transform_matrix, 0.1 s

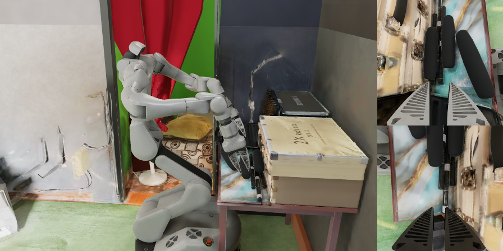R 305 -409 131, 38 0 -93, 93 0 38, 26. L 304 -7 131, 48 -26 -84, -87 -1 -50, 44. Base. Camera 197 -1790 840, -10 93 -34, 99 11 0
right matrix: -0.001 0.926 0.376 0.305 1.000 0.002 -0.003 -0.409 -0.004 0.376 -0.926 0.131; gripper: 0.026
left matrix: -0.122 -0.866 0.484 0.304 -0.966 -0.008 -0.258 -0.007 0.227 -0.499 -0.836 0.131; gripper: 0.044
base: 0.000 0.000 0.000

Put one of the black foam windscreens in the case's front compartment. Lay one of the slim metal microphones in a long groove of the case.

right matrix: 0.000 0.926 0.377 0.305 1.000 0.002 -0.003 -0.409 -0.004 0.377 -0.926 0.131; gripper: 0.027
left matrix: -0.122 -0.866 0.485 0.304 -0.966 -0.008 -0.258 -0.007 0.227 -0.500 -0.836 0.131; gripper: 0.045
base: 0.010 0.000 0.000
